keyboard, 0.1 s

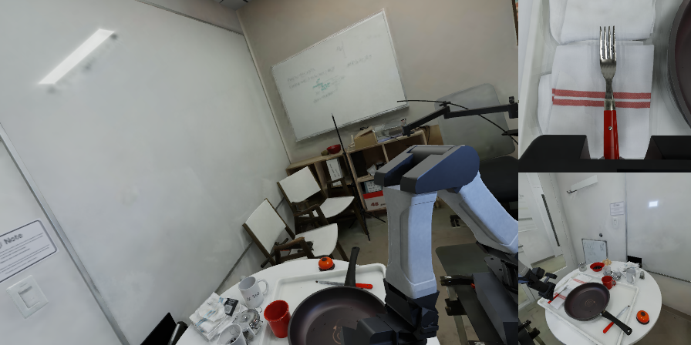R 72 637 393, -44 89 11, 22 -1 98, 14. Camera 709, -7 20 98, 94 35 0

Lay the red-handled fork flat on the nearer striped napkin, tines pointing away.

> f6 x14
